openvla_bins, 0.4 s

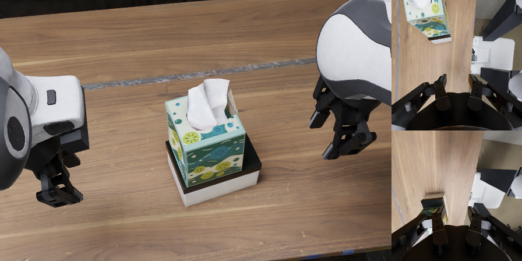R 201 8 743, -19 60 78, 22 80 -56, 51. L -183 70 704, 20 49 85, 20 83 -53, 51. Camera 879, 0 -56 -83

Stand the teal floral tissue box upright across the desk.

107 114 161 122 104 133 153 155 114 159 133 141 107 153
